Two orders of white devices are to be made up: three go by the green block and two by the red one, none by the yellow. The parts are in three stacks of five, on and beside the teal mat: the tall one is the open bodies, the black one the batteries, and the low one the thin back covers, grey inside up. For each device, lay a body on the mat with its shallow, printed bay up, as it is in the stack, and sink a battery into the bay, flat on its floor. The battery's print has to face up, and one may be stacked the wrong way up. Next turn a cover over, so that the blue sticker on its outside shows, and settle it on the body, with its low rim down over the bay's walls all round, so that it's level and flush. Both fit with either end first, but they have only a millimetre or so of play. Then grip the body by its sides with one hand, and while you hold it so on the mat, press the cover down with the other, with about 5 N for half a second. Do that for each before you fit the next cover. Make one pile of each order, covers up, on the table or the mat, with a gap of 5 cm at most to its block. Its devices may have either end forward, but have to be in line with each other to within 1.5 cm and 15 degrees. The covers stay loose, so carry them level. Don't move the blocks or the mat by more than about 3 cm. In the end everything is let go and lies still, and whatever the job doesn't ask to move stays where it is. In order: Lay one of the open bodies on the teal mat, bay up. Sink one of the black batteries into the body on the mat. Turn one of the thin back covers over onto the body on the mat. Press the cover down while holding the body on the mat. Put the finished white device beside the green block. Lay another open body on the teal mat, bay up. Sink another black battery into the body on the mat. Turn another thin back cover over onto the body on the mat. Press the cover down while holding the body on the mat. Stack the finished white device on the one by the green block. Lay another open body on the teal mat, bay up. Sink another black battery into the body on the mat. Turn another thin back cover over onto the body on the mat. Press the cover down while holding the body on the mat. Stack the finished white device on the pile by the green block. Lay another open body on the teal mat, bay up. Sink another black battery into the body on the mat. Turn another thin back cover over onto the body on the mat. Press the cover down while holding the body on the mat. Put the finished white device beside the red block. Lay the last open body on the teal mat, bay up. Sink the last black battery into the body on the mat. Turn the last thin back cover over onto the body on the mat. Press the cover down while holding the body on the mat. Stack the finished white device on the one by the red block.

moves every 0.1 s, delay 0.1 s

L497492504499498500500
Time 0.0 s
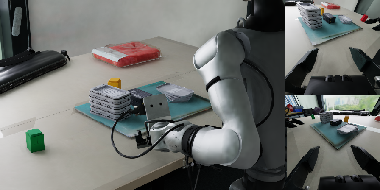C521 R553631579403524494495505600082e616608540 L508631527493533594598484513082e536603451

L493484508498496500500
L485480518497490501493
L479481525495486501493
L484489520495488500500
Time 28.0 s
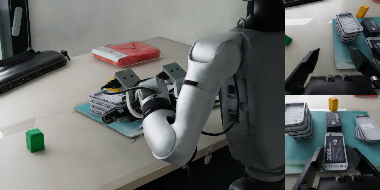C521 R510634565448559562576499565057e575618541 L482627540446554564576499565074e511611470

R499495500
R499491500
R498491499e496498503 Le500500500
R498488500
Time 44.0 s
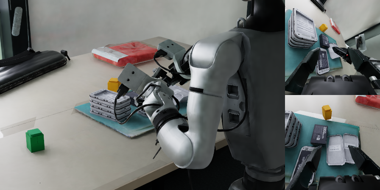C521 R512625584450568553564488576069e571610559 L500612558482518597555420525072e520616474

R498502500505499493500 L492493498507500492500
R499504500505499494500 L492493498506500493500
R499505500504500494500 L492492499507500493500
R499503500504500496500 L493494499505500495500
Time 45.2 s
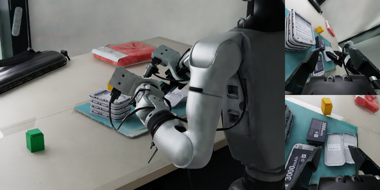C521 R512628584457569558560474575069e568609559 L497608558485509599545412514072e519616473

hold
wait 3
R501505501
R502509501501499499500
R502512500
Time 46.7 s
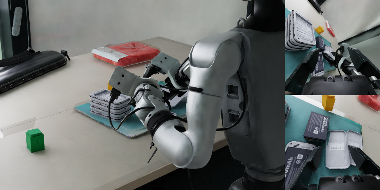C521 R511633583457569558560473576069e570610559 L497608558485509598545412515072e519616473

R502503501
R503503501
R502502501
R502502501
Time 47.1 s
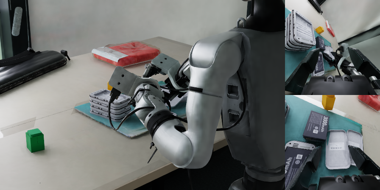C521 R512634584457569558560473576069e571610559 L497608558485509598545412515072e519616473

hold
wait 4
R502500502501499498500
R503500503502499498500
R502500502
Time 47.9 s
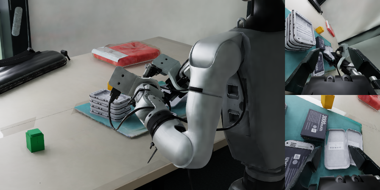C521 R512634584458569559560472575069e571610559 L497608558485509598545412515072e519616473

R500500500
hold
hold
hold
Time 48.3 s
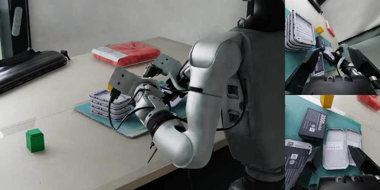C521 R513634585458569559559471575069e571610559 L497608558485509598545412515072e519616473

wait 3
R500500500501500499482
R500500500501500499482
R500500501500501500490
R500500500500500500492
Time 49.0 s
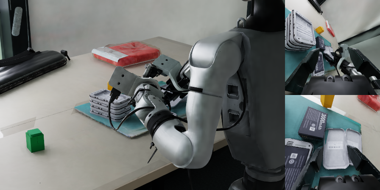C521 R513634585458569559558470576059e571610559 L497608558485509598545412515072e519616473

R500499500500500500492
R500499500500500500492
R500497501
R501494501
R501489502497500504490
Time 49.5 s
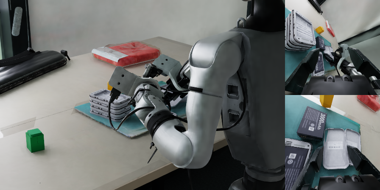C521 R513634585459569560558469575059e571610559 L497608558485509598545412515072e519615473

R501485501494500507490
R501488501495500506490
R501494500497500503490
hold
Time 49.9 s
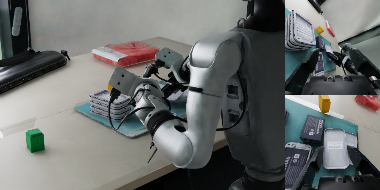C521 R513630586456569557560476576059e572609560 L497608558485509598545412515072e519615473

hold
hold
hold
hold
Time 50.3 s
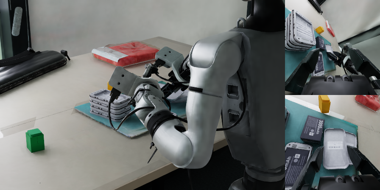C521 R514630586455569557560476576059e572609560 L497608558485509598545412515072e519615473

hold
hold
R500498499498500503490
R499496499495499506490
R498493498491499511490
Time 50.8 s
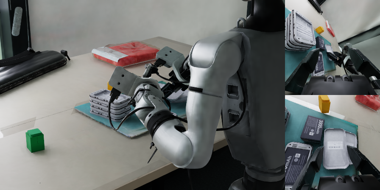C521 R514630585454569556560478577059e573609560 L497608558485509598545412515072e519615473

R497490497488499515490
R496488496486499518490
R496486496485499519490
R496486496485499519490
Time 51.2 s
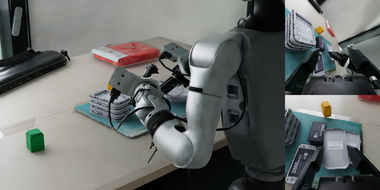C521 R513627584442568545561499579059e577610561 L497608558485509598545412515072e519615473

R496485496485499519490
R496485497485499519490
R496484497485499519490
R497485497485499519490
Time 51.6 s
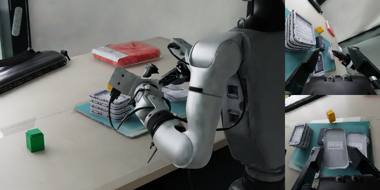C521 R512624583430563534558523578059e581611560 L497608558485509598545412515072e519615473

R497485497485498519490
R497485497485498519490
R497484497485499519490
R498486498484499518490
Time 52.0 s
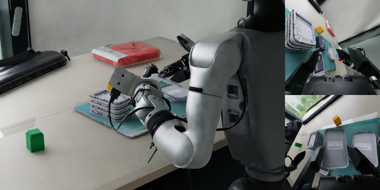C521 R511619581415549521548552571059e585613558 L497608558485509598545412515072e519615473

R497485497484499519490
R497485497484499519490
R497485497484499519490
R498486497484499519490 L503498504503500498500
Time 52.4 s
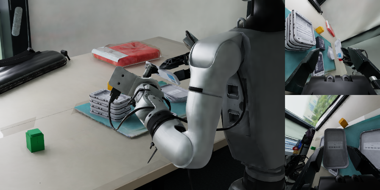C521 R511614580406533512534573560059e587614555 L497608558485509598545412515072e519616473

R498486497484498519490 L506497507505501496500
R499486497484498519490 L511495512509502492500
R499486497484498518490 L515493516511502490500
R499487497484499518490 L517492519513503489500
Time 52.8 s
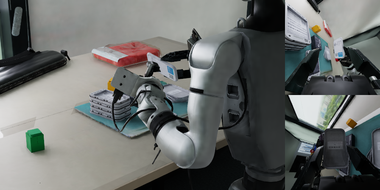C521 R510609579401514506515588545059e587616552 L499606560486502599539408507072e521617476

R498487497486499516490e491506488 L517492519512503490500
R499490498489499512490e490505489 L514495515509503492500
R500493497492498510490 L513495512508502493500
R499493497493498509490 L512496511507502494500
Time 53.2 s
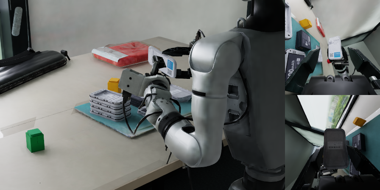C521 R510605579400498505499595531059e585618548 L503604565488490599527404494072e525618481

R498493496493498508490 L511495510506502495500
R499494496494498507490 L510496509505502496500
R499495496495498506490 L509497508504502497500
R499496496495499506490e491502493 L509497508504502497500
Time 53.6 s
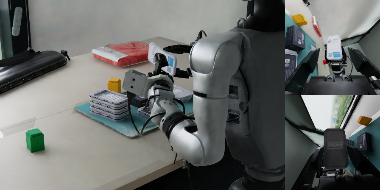C521 R510603578401490505491597525059e583618547 L506602568488484598521403487072e527619483

R499496496495499506490e489502491 L509496508504502497500
R499497497496499505490 L509496508505502497500
R499498497498498503490 L508497506504502498500
R498498496499498502490 L506498504
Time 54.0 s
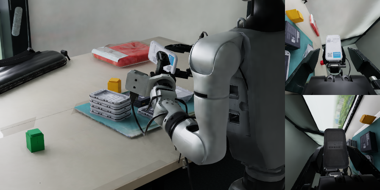C521 R510602579401484506486597519059e581619545 L507602569488480597517403482072e528619485

R497498496 L505498503
R497498496 L505498502
R497498496 L505498502
R498499496 L505498502
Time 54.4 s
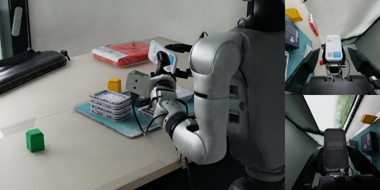C521 R510602578402483506485597519059e581619545 L507601570489479597517403481072e529619485

R498499497 L504498502
R499499498 L502499501
hold
hold
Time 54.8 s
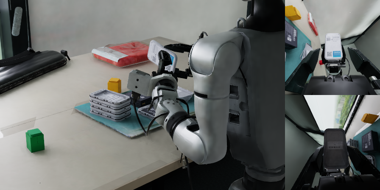C521 R509602578402483505484597519059e581619545 L508601570489479597517403481072e529619486

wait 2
L506500507499499500500
Re498500499 L506500507e502500504
Re498500499 L504501504e497500500
L506501507498499501500
R501501502e499500499 L505501506e499500502
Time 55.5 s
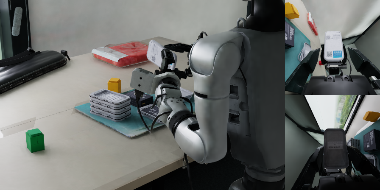C521 R509601577402482504483597518059e580619544 L510601572489479597518403481072e529619487

Re499500499 L504500504e497500501
L506502506
Re498500499 L505501506e498500502
Re498500499 L503501504e496500500
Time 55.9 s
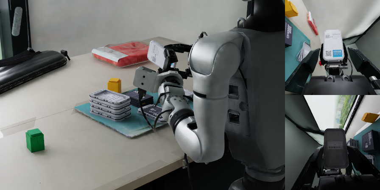C521 R509602578402483505484597518059e580619544 L512601574488480597518403482072e528619487

L506502506498499500500
L506501506
L505501504
L501502501
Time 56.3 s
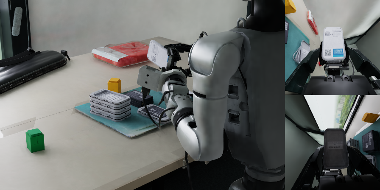C521 R509602578402483505484597518059e580619544 L514601576488481597517403483072e528619488

L501501501
L501501501500500500477
L501501501500500500477
L501501501500500500488
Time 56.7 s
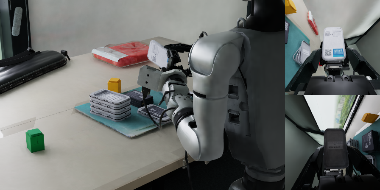C521 R509602578402483505484597519059e580619544 L514601576487481597518403483061e528619489

L501501500500500501491
L501500500500500501491
L501500500500500501491
R499500499500500500514
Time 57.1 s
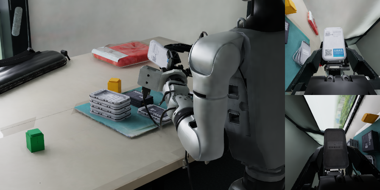C521 R510602578402483505484597519059e580619544 L514601576487481597518403483059e529619489

R499500500500500500514
R500500500500500500510
hold
hold
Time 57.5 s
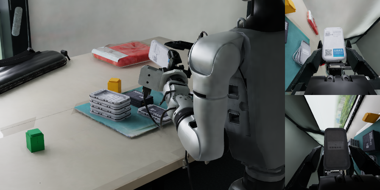C521 R509601578402482505483597519072e579619544 L514601577487481597519403483059e529619489

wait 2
R504502504
R507502506
R514501513e503498508 L499502498497499502490
R521500519500499501500e505496513 L498504497494499504490
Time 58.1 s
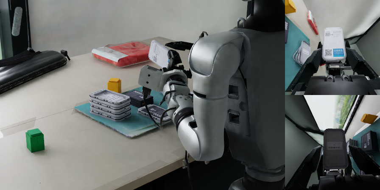C521 R511602579401483504485597519072e581618546 L514601576487481597519403484059e528619488

R519503517506496498460 L498506495490499509490
R513506511511492495460 L498508494487499512490
R506509505515491492460 L498509493485498515490
R502510502515490491462 L498510492484498516490
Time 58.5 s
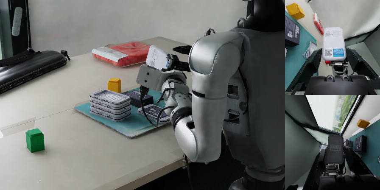C521 R516603584401487497486595528032e583616553 L513605575486493599529404497059e526619486

R499511498516489491475 L498511491483498516490
R498511498516489491493 L498511491483498516490
R498512498516490490500 L498511492483498516490
R498511500517490491500 L497510492483498516490
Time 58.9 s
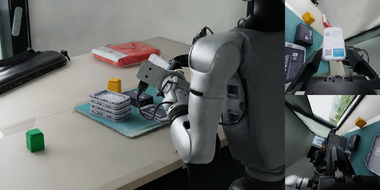C521 R517607583402500481492589545000e586611561 L512609572483512598545413518059e523618484

R497510501517490492500 L496511491482498517490
R497510501517490491500 L496511491482497517490
R497509500517491492500 L496511491482497517490
R497509501518491492500 L495511491483497516490
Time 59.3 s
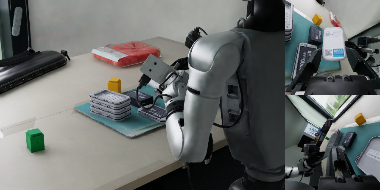C521 R516611582406516469493579561000e587605567 L512614570477529593560429537059e520618485

R497508501518491492500 L495512490482498516490
R497508502518491492500 L495512490482498516490
R498508502518491492500 L495512490482497517490
R497508503518491492500 L495513490482497517490
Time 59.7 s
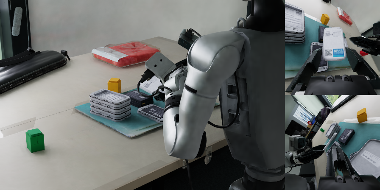C521 R515615581414533462492565575000e586600571 L511619567469544584570451552059e517617487

R497507503518491492500 L494513490482497517490
R497507503518491493500 L493513490482497517490
R498507504518491493500 L494513491483497515490
R498505504517492494500 L494512492485498513490
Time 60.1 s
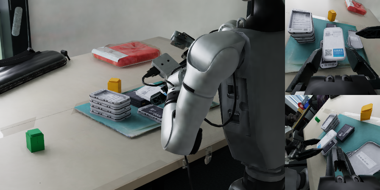C521 R515618580422548459488552585000e584596574 L510623563458552574575474561059e515616490

R497502505513494496500 L495509494489498510490
R497500505511495497500 L496508496492498507490
R497499506511496497500 L497507498495499505490
R498500506511496497500 L496508498495499505490e510503501
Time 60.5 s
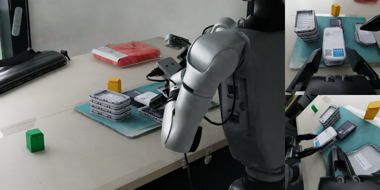C521 R514621579432561459481539590000e582593575 L509627561450557565576493564059e516616493

R498498506508498499500 L496505499497499504490e511504501
R497497506508498500500 L495502499498498503490
R497496506508498500500 L494500499
R496494507507498500500 L496500500
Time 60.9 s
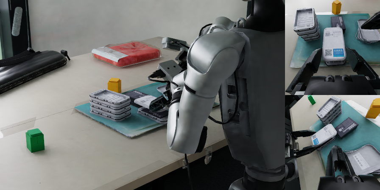C521 R514623579437567461478532592000e581592576 L509629561448557563576498564059e518617493

R497493507504500501500 L496500500
R497493507503501502500 L497500500
R498493507502502503500 L497500500
R498493507502502503500
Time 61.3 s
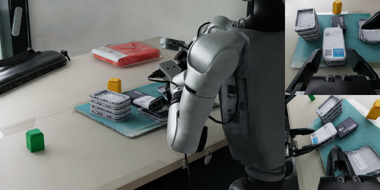C521 R514624579439570462476529592000e580591576 L508629560447558563576499565059e518617493

R498493507502502503500
R498494506501502502500
R498496504
R499498503
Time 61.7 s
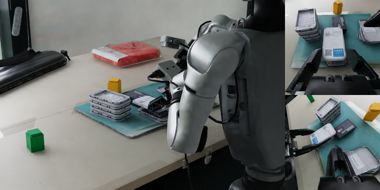C521 R514622580438569464476528593000e580591576 L508629560447557562576499565059e518617493

R499498502
hold
hold
hold
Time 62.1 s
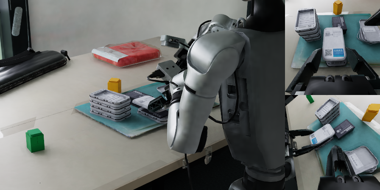C521 R514622581437569464477528593000e580591576 L508629560447557562576499565059e518617493

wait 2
L504500499501499500490
L509500498502497500490
L510504498
L507506498
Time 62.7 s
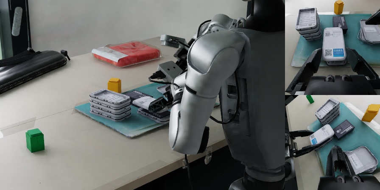C521 R514622581437569464477528593000e580591576 L508630560445557562574499567059e520617493

L503505499e511503495
L503506499e511503495
L501506499501500499490
L500505499
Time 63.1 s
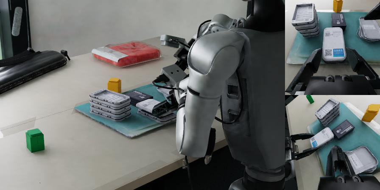C521 R514622581437569464477528593000e580591576 L510632560446556562574497567059e523618491

L502504498
L505503496501501498490
L506503496
L506502498e507501494
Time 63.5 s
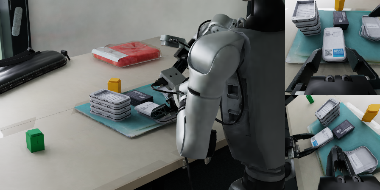C521 R514622581437569464477527593000e580591576 L509633559445556562573497568059e523619489

L505500500e507501497
L503500500
L502499500
L502499500
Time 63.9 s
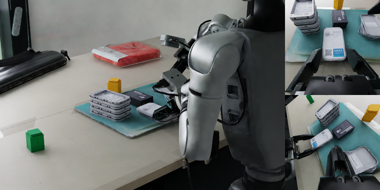C521 R514622581437569464477527593000e580591576 L510634558446556563574496567059e524619488

L502499500
hold
hold
hold
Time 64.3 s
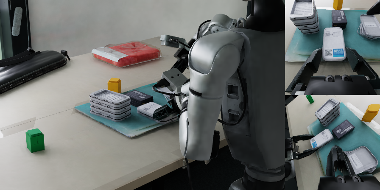C521 R514622581437569464477527593000e580591576 L511633558447556563574496567059e524619488

L501501500
L501503500
L500503500
L500503500
L501502500
L501502501
